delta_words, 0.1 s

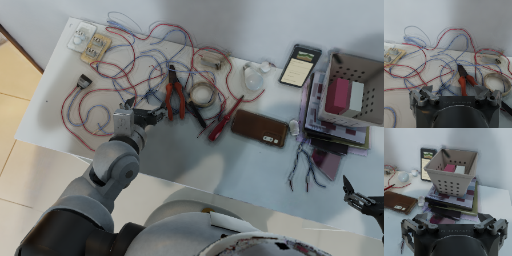R 442 818 117, 0 57 82, 100 -1 1, 102. L -124 867 346, 14 63 76, 99 -5 -13, 88. Camera 971, 0 96 28, 100 0 0

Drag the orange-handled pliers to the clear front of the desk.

L right 59 down 33 away 17 tipnear 5 ccw 11 tipleft 3 close 8
